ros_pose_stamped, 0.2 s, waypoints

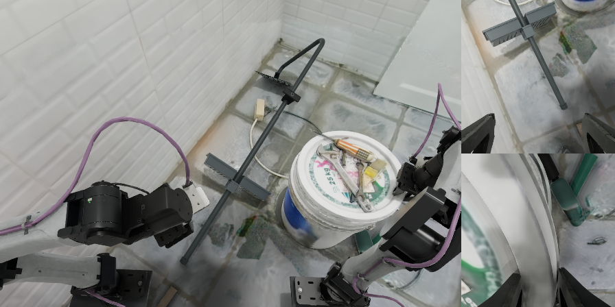R 231 -491 380, 1 8 -100, -50 -86 -7, 25. L 122 93 471, 47 -29 -83, -80 -55 -25, 66. Camera -108 -19 1077, 55 1 -84, 4 -100 2
right_pose: {position: {x: 0.2313, y: -0.4913, z: 0.3795}, orientation: {x: -0.964, y: 0.261, z: 0.008, w: 0.040}}
right_gripper: {position: 0.0249}
left_pose: {position: {x: 0.1222, y: 0.0930, z: 0.4714}, orientation: {x: 0.831, y: -0.475, z: 0.288, w: 0.012}}
left_gripper: {position: 0.0664}

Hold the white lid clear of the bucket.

right_pose: {position: {x: 0.2464, y: -0.4725, z: 0.3919}, orientation: {x: -0.960, y: 0.258, z: -0.036, w: 0.099}}
right_gripper: {position: 0.0000}
left_gripper: {position: 0.0650}
